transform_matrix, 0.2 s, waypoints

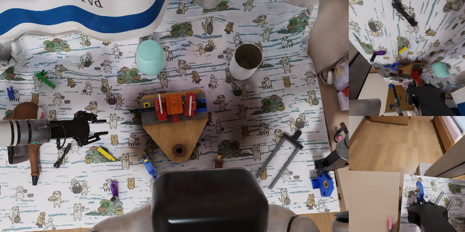R 109 -387 63, -33 7 -94, -7 99 10, 12. L 258 210 149, 11 -79 -60, 99 10 5, 26. Camera 109 28 964, 20 -1 -98, -7 -100 0
right matrix: -0.943 -0.073 -0.326 0.109 -0.101 0.992 0.070 -0.387 0.318 0.099 -0.943 0.063; gripper: 0.012
left matrix: -0.025 0.994 0.108 0.258 0.605 0.100 -0.790 0.210 -0.796 0.046 -0.604 0.149; gripper: 0.026

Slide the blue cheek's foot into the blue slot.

right matrix: -0.899 -0.325 -0.292 0.120 -0.351 0.936 0.039 -0.365 0.260 0.138 -0.956 0.071; gripper: 0.000
left matrix: -0.019 0.994 0.105 0.258 0.611 0.094 -0.786 0.210 -0.791 0.049 -0.610 0.149
